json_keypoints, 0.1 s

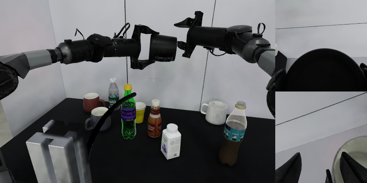R 445 -80 435, 66 75 -2, -25 19 -95, 49. L 422 -1 389, 72 -69 -10, 3 -11 99, 94. Camera -242 -90 512, 89 19 -41, 21 -98 0
{"right": {"points": [365.8, -170.3, 437.9, 453.3, -86.5, 468.0, 436.3, -73.5, 402.7]}, "left": {"points": [335.6, 82.2, 400.8, 423.4, -6.8, 445.8, 420.1, 5.6, 332.9]}}

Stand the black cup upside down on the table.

{"right": {"points": [361.0, -173.5, 431.5, 446.6, -86.9, 459.6, 428.9, -75.9, 393.2]}, "left": {"points": [334.2, 89.4, 407.6, 422.0, 4.2, 434.7, 420.4, 10.3, 362.7]}}
